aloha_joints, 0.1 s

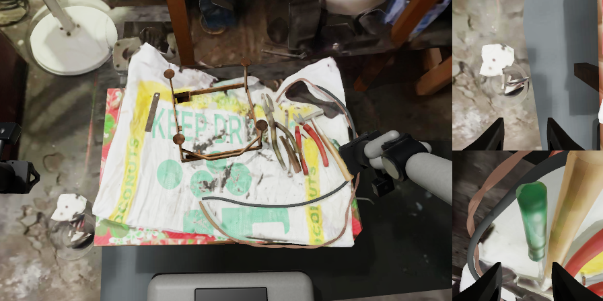R joints -57 39 -93 -58 -107 -15 0, 481 -310 64, 44 1 -90, -44 87 -21, 34. L joints -16 76 -23 -96 70 52 -4, 400 454 132, 27 -1 -96, -6 -100 0, 29. Camera 183 13 833, 37 -1 -93, -2 -100 0
[-0.277, 1.333, -0.408, -1.678, 1.214, 0.914, -0.066, 0.33, -0.994, 0.674, -1.630, -1.019, -1.874, -0.256, -0.006, 0.38]

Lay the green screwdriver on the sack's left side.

[-0.277, 1.333, -0.408, -1.678, 1.214, 0.914, -0.066, 0.33, -0.984, 0.671, -1.629, -1.003, -1.887, -0.244, 0.005, 0.38]
